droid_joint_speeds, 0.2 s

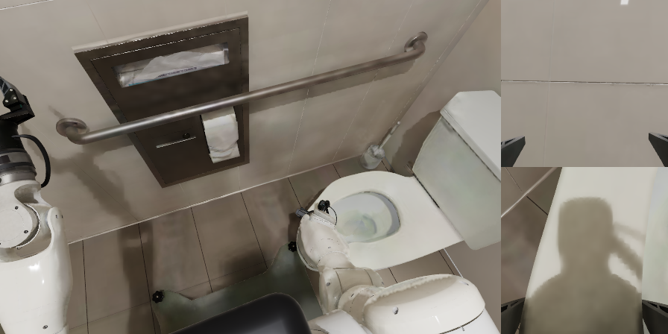R joints -80 -85 108 -34 29 14 -16, 350 -387 -433, 34 -29 -90, -74 -67 -6, 70. L joints 78 -64 -88 -98 -26 -3 11, 646 334 277, 93 11 35, 9 -99 6, 84. Camera 85 -29 691, 45 -16 -88, -33 -94 0

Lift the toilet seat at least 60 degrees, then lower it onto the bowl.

[0.00, 0.00, 0.01, 0.00, 0.01, -0.01, -0.01, 0.65, 0.00, 0.00, 0.00, 0.00, 0.00, 0.00, 0.00, 0.00]
